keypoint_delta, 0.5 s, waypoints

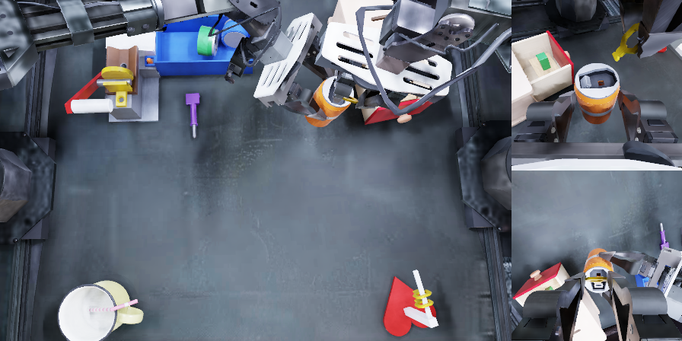R 126 508 191, -16 99 0, -95 -16 26, 24. L 112 593 221, 64 65 -40, -41 -15 -90, 53. Camera 744, 0 98 18, 100 0 0

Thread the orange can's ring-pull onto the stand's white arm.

R502521458480494472524502453 L493481500482541551457521474
